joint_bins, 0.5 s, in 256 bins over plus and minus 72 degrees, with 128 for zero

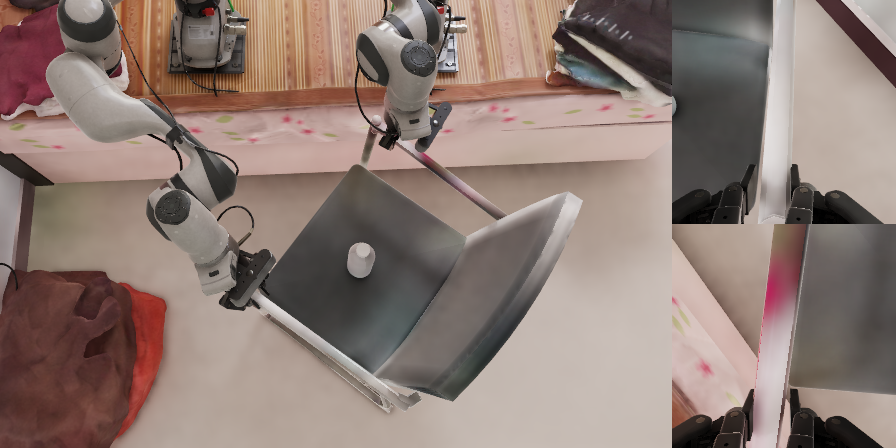R joints -109 -60 -85 -148 -72 112 -22, -407 -202 142, -3 4 -100, -85 52 5, 30. L joints -39 -80 -102 -82 -76 129 -20, -791 105 152, -34 -34 -88, -83 55 11, 32. Camera -980 -72 1459, 26 1 -96, 0 -100 -1

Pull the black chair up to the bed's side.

128 130 128 129 130 128 149 0 104 137 129 101 124 132 144 1
